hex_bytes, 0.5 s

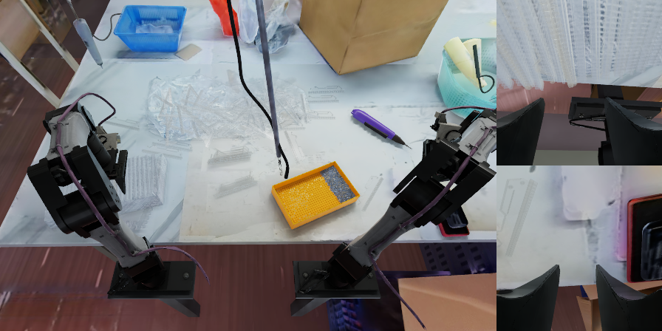R 519 712 422, -1 96 28, 99 5 -14, 36. L -383 719 384, 3 100 -5, 99 -2 14, 61. Camera 838, 0 84 54, 100 0 0

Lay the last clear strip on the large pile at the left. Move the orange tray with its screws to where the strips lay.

7EA5348197A176BA2597284FA777F08117F9A40487
